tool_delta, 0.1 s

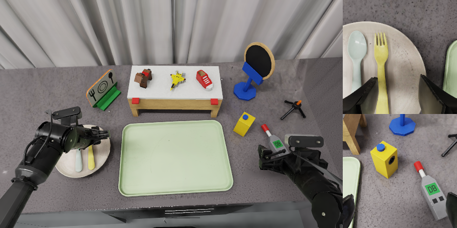R 297 553 228, 0 61 79, 100 1 0, 96. L -265 622 292, -6 91 41, 98 -2 19, 42. Camera 722, -1 85 53, 100 1 0

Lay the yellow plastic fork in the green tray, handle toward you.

R500500500500500500501 L482485519504492498501
